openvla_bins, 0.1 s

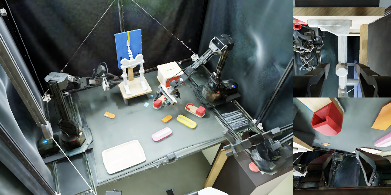R 66 43 1416, -64 68 35, 52 73 -45, 49. L -185 -113 1452, 92 -11 39, -35 -68 64, 44. Camera 1153, 0 -68 -73

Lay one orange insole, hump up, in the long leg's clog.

133 134 125 123 134 116 211 128 128 128 128 128 128 180
